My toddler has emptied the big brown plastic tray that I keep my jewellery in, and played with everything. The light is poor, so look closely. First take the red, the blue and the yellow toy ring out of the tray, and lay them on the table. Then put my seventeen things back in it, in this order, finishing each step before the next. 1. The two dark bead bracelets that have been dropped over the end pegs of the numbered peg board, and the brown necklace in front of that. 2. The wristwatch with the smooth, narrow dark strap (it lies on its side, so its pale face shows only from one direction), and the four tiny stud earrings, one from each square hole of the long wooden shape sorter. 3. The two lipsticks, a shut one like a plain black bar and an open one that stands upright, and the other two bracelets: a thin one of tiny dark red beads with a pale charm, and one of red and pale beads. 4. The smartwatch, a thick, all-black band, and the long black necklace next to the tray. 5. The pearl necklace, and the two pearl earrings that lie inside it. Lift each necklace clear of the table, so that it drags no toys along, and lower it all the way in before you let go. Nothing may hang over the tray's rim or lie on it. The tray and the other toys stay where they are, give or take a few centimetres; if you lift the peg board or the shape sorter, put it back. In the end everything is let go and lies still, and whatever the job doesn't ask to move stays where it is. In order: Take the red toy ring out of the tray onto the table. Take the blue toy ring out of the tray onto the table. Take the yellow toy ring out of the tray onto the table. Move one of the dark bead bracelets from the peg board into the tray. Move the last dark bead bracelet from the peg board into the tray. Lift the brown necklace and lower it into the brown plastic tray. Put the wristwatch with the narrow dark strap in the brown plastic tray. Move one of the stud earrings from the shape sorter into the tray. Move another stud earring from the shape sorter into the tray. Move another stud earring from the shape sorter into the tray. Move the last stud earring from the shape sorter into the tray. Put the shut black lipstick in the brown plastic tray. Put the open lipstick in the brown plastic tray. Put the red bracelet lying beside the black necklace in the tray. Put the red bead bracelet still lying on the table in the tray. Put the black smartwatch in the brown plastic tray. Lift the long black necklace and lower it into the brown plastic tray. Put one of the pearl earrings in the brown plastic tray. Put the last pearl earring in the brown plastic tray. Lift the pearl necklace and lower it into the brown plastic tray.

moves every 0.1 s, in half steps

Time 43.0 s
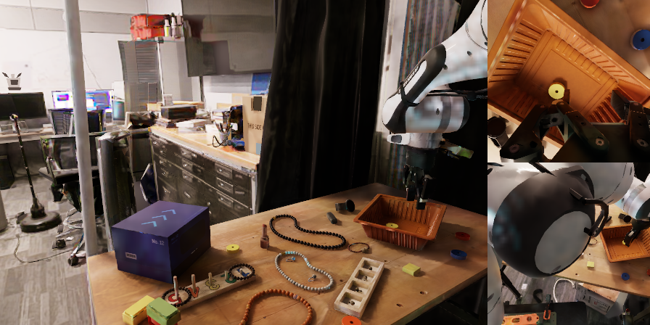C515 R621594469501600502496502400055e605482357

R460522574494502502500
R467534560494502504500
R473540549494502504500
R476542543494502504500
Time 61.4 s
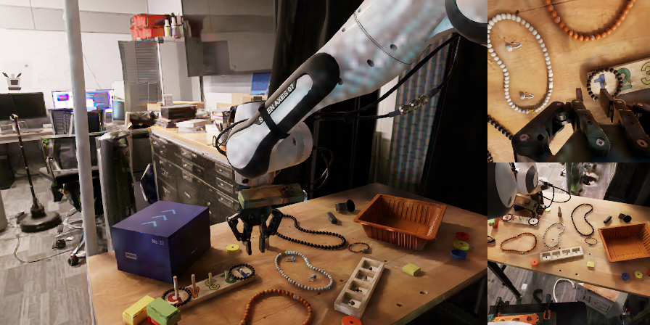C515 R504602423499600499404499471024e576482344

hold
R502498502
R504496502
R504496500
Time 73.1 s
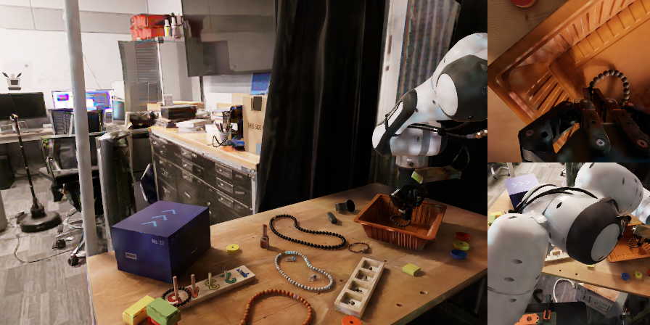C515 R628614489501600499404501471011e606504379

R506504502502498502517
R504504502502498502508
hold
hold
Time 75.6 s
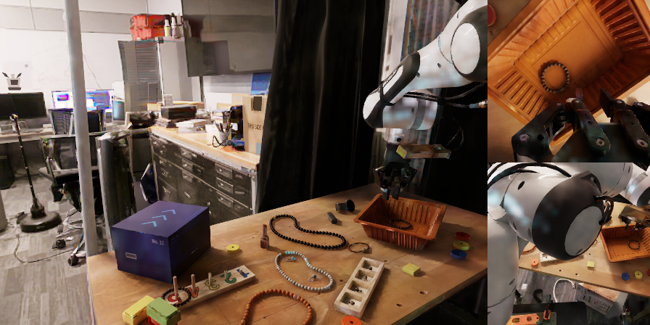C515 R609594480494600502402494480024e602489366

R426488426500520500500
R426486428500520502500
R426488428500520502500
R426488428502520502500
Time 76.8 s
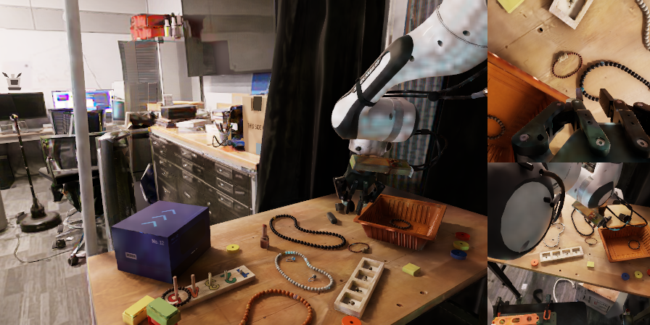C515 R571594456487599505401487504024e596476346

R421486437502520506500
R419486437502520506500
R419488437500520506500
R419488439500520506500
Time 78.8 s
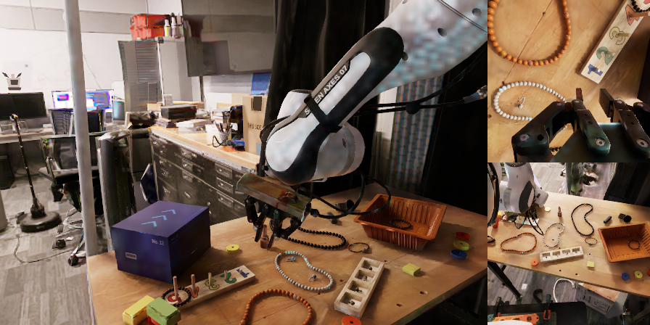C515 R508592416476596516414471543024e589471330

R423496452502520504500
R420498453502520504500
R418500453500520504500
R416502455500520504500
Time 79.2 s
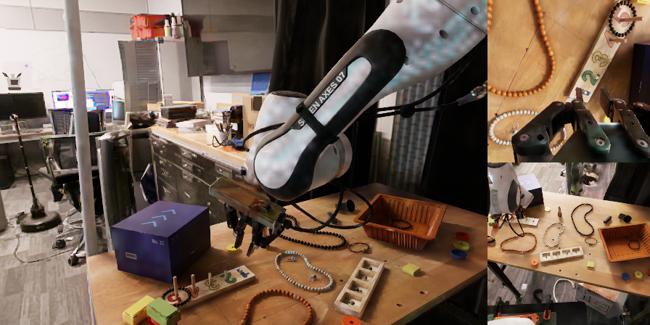C515 R496592407474595519419468549024e587472328

R412502459502520504500
R408500463502518504500
R406500465502520504500
R406502467502520504500
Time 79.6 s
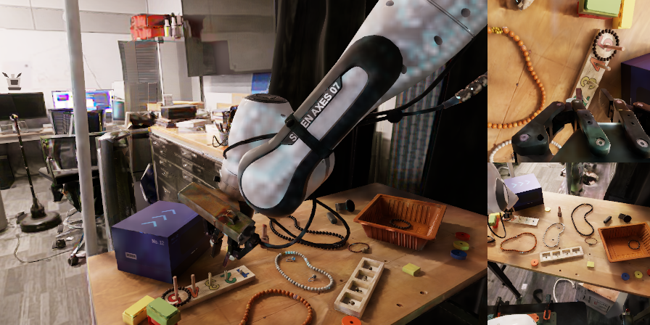C515 R484592398473594521424466556024e583473328

R411510471504520504500
R421518480504520504500
R437522488504518504500
R452528499502514502500
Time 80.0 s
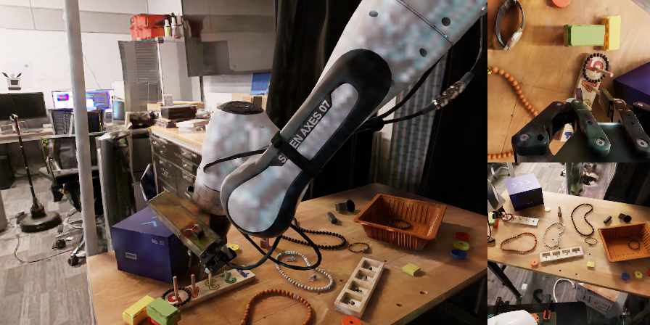C515 R474594392472593523430463561024e577475328

R464530506502510500500
R471530510502506498500
R477526513504506498500
R479522513504504498500
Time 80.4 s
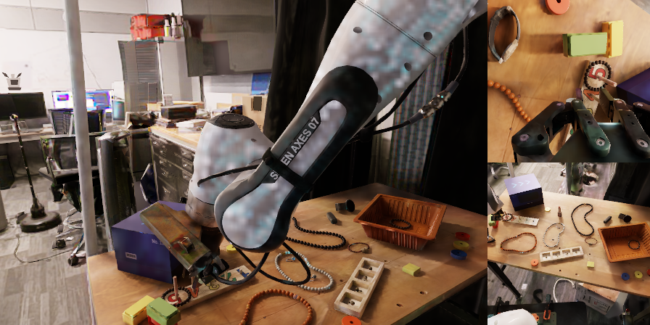C515 R471599391472593524431463563024e573477328

R479520511
R481516511
R483516511
R485516513
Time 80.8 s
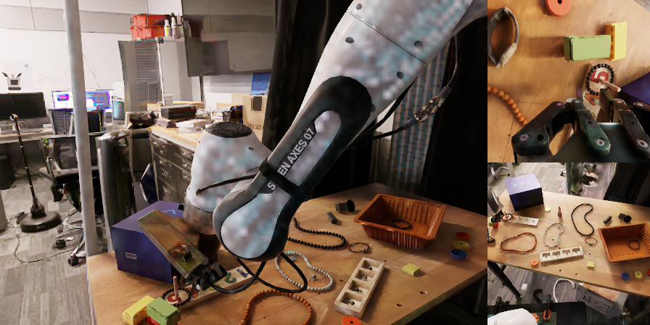C515 R470601390472593524431463563024e571478329

R487512513
R487506513
R487502513
R487500513
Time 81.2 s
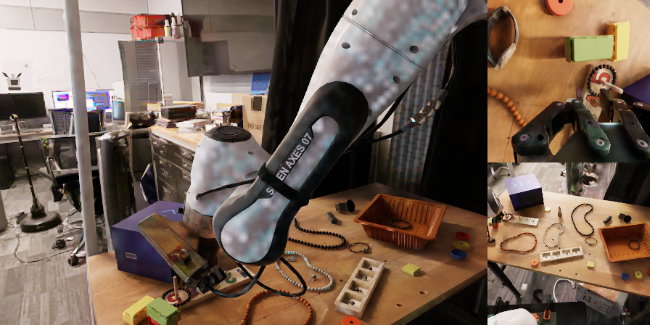C515 R470603390472593524431463563024e570479329

R489498513
R489500511
R491500510
R494502506
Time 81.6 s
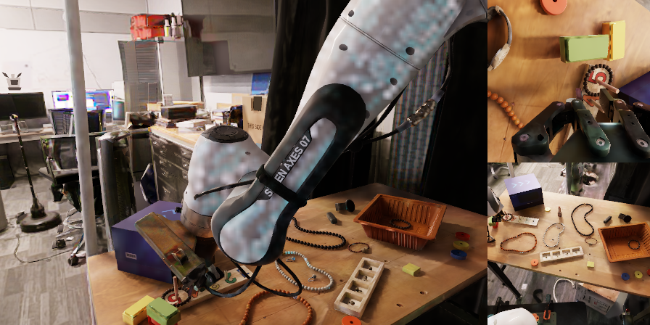C515 R469602392472593525432462563024e569479329

R498502504
hold
hold
R504498498
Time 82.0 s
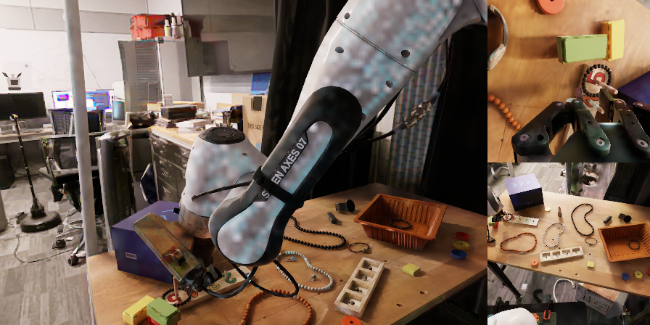C515 R468603392472593526432462563024e569480330

R504498498
R502498498
R502498498
R502498498
R502498498
R502498498
R502498498
R502498498
R502498498
R502498498
R502498498
R502498498
R502498498
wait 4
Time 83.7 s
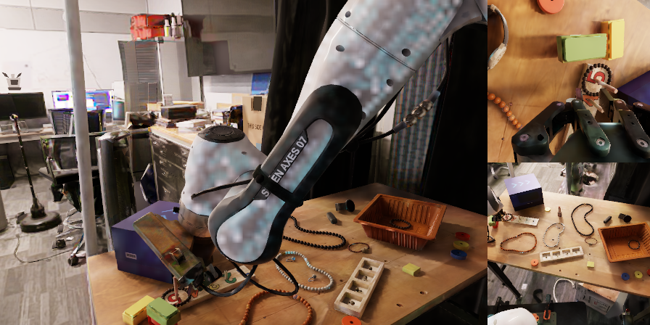C515 R468602392473593526432463563024e569480330

R496516502
R492532506
R490532505
R485540509
R477540513
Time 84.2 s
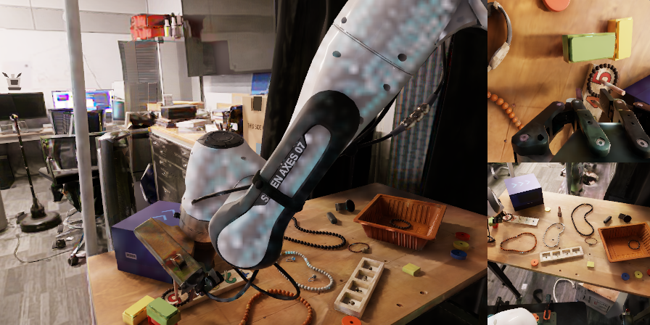C515 R469606392474593525431464563024e568480330

R475532515
R471532518
R471530518
R473526519
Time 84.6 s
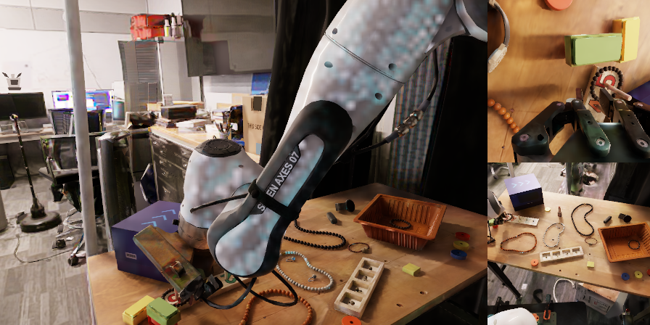C515 R469609392475594525431465563024e565482331

R473526519
R475524519
R475524519
R475524519
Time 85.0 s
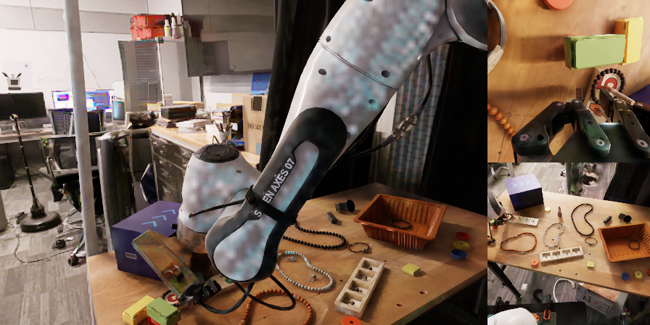C515 R468611392475594525431465563024e564483331

R477524519
R477522519
R477520519
R479516519
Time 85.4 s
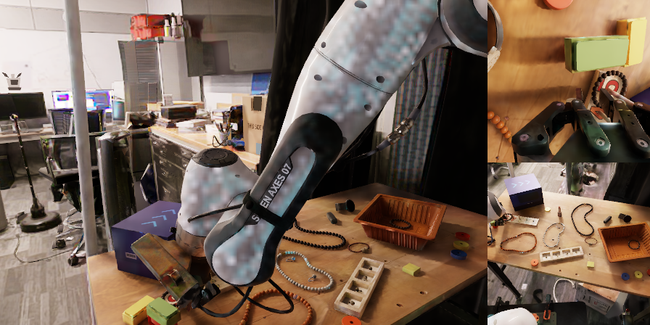C515 R467612393475594525430465563024e563484332

R479514519502502506500
R481512519502502506500
R481512517
R483512517
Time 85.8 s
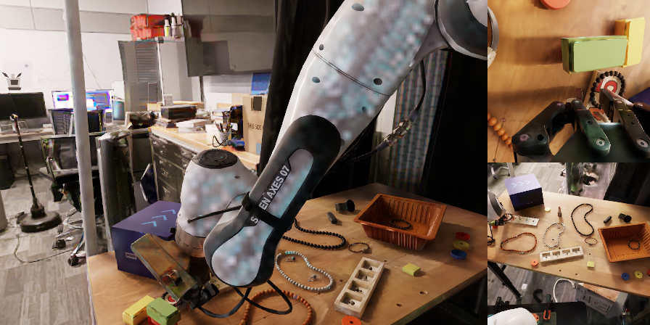C515 R466613394474593525431464562024e562485332

R485512515500502504476
R489510509500502502476
R494504506500500502479
R496500502500500502488
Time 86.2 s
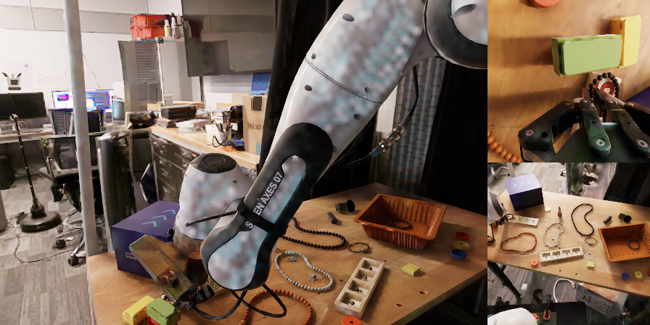C515 R464614395473593526432462563007e560487333

R502500498498500500493
R502500498498500500493
R502500496500500498493
R502500496
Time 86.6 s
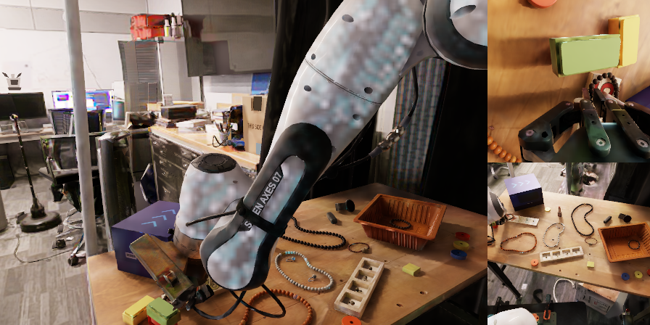C515 R464614395472593526433462563007e560487333

R502500496
R502500496
R502500496
R502500496
R502500496
R504500496
R504500498
R504500498
R504500498
R504500500
R504500500
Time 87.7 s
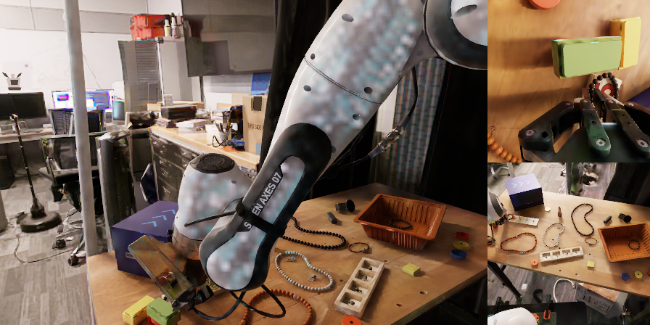C515 R464614395473593526432463563007e560487333

R504500500
R504474500
R504448500
R502402500
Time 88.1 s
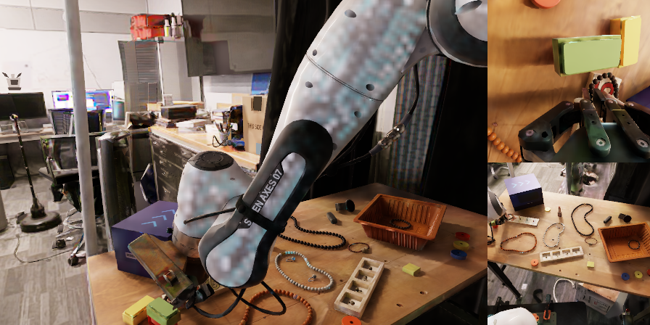C515 R465612395474593526432464563007e562485332

R500360502
R504342502
R508340500
R528370508496498504493
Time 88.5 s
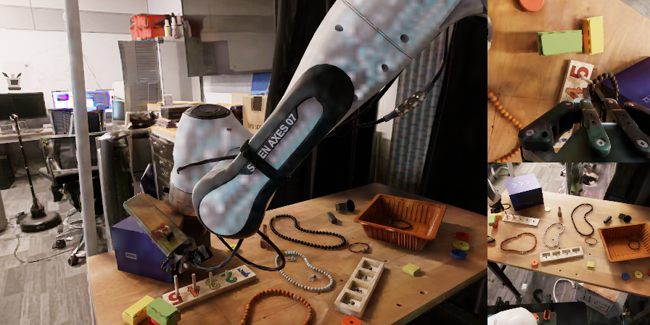C515 R466592397475593527432463563007e571478329

R543398512494498502493
R565436526492498502493
R580464535492498500493
R590482539494498500493
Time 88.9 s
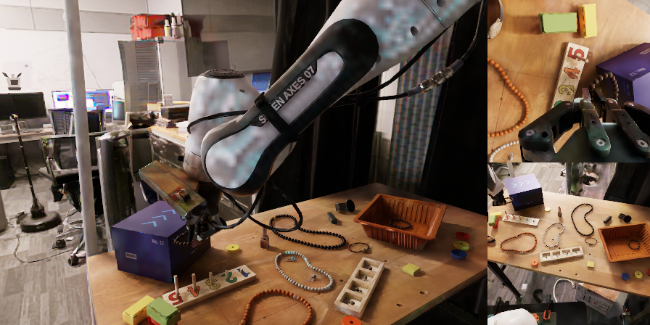C515 R474582401477594525431466564007e579474327

R592490537494498500493
R592492535494498500493
R590490535494498500493
R590488535494498500493
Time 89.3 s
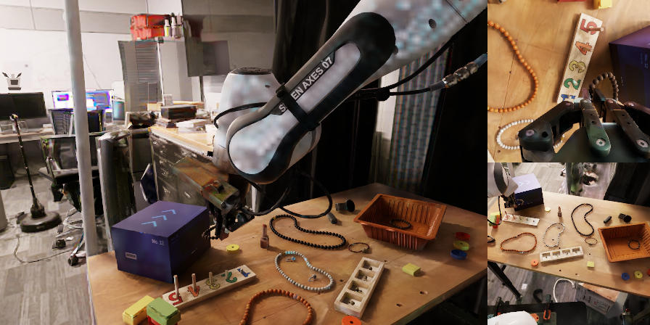C515 R488582408480595522430470565007e584472327

R590488537494498502493
R590488537494498502493
R590488537494498502493
R590488537494498502493
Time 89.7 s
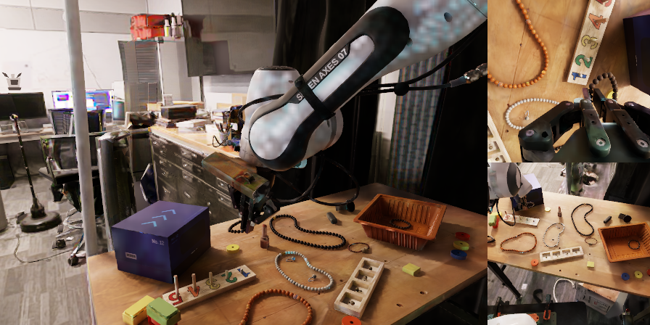C515 R501582414482596520429474566007e589471327

R588488537494498502493
R586488539496498502493
R586488539496498502493
R586488539496498502493
